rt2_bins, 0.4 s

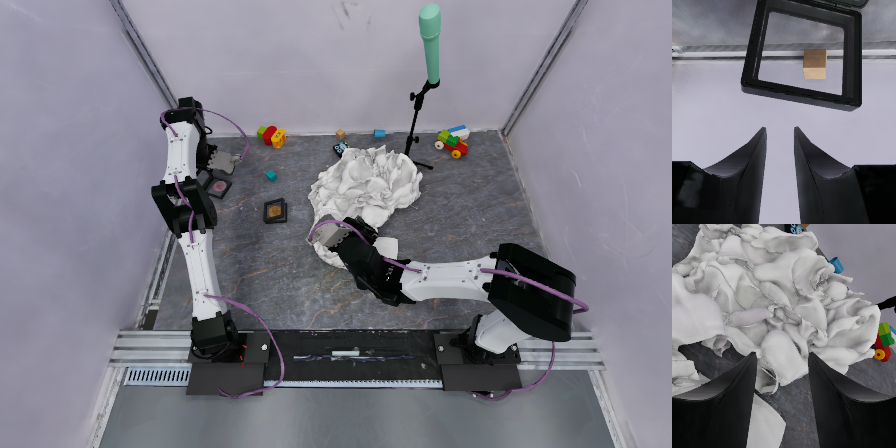R 283 -6 153, 93 28 -24, 37 -65 67, 39. L 540 510 102, 18 34 -92, -98 18 -12, 21. Camera -111 12 852, 49 3 -87, 1 -100 -3

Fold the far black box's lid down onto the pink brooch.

0 128 128 128 128 128 128 136 121 115 112 127 140 123 195
